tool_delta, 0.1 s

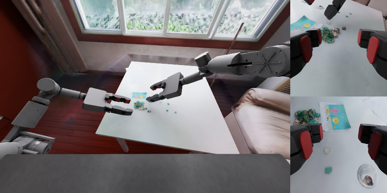R 47 612 574, -63 71 31, 29 -16 94, 106. L -116 595 436, 87 48 11, 20 -16 -97, 106. Base. Camera 665, 0 75 67, 100 0 0

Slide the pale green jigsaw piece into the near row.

R500498509501500500500 L500500500 B500500501
